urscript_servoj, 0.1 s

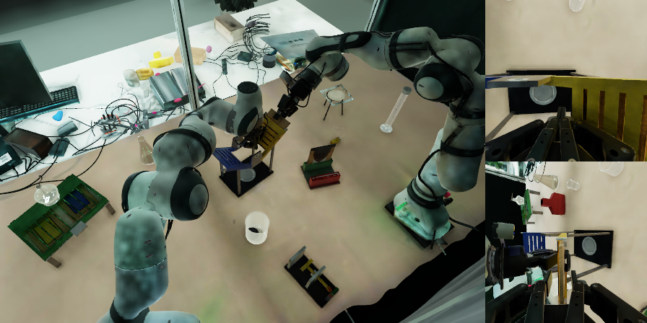R joints 41 16 -28 -116 69 109 -35, 520 -184 258, -14 81 -58, 10 -57 -82, 34. L joints -29 45 -30 -76 21 124 -70, 499 -64 169, 3 -15 -99, 18 -97 15, 0. Camera -189 381 1154, 52 -29 -80, -49 -87 0
servoj([0.7220, 0.2792, -0.4966, -2.0169, 1.2118, 1.9026, -0.6149]) # right
rq_move(157) # right
servoj([-0.5057, 0.7864, -0.5160, -1.3341, 0.3734, 2.1644, -1.2228]) # left
rq_move(254) # left

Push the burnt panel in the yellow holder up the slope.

servoj([-0.4955, 0.7842, -0.5236, -1.3405, 0.3723, 2.1659, -1.2138]) # left
rq_move(255) # left
